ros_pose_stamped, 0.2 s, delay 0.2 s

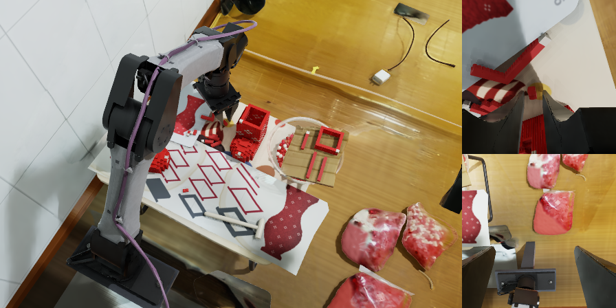R 277 -279 312, 50 -2 -86, -3 -100 0, 87. L 422 202 17, 6 6 -100, 84 -54 2, 19. Camera -20 -21 800, 41 18 -89, 44 -90 1
right_pose: {position: {x: 0.2766, y: -0.2792, z: 0.3120}, orientation: {x: 0.965, y: -0.013, z: 0.261, w: 0.005}}
right_gripper: {position: 0.0870}
left_pose: {position: {x: 0.4219, y: 0.2025, z: 0.0169}, orientation: {x: -0.876, y: -0.480, z: -0.040, w: 0.010}}
left_gripper: {position: 0.0194}

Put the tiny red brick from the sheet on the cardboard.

right_pose: {position: {x: 0.2766, y: -0.2792, z: 0.3122}, orientation: {x: 0.965, y: -0.013, z: 0.262, w: 0.005}}
left_pose: {position: {x: 0.4214, y: 0.2028, z: 0.0146}, orientation: {x: -0.875, y: -0.482, z: -0.037, w: 0.013}}
left_gripper: {position: 0.0186}
